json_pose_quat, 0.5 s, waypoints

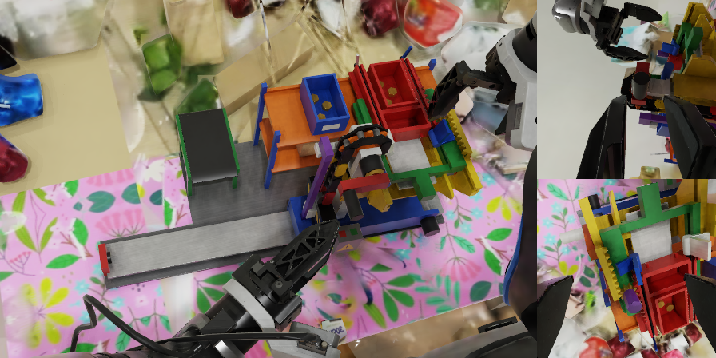R 272 -152 193, -2 23 -97, 29 93 22, 79. L 189 33 192, 46 -88 12, 0 -14 -99, 26. Camera 20 194 715, 40 -21 -89, -28 -95 10
{"right": {"position": [0.272, -0.152, 0.193], "rotation": [0.027, -0.144, -0.982, -0.116], "gripper": 0.079}, "left": {"position": [0.189, 0.033, 0.192], "rotation": [0.155, -0.176, 0.638, -0.734], "gripper": 0.026}}

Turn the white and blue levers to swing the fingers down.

{"right": {"position": [0.280, -0.133, 0.199], "rotation": [0.013, -0.112, -0.990, -0.087], "gripper": 0.080}, "left": {"position": [0.190, 0.032, 0.192], "gripper": 0.027}}
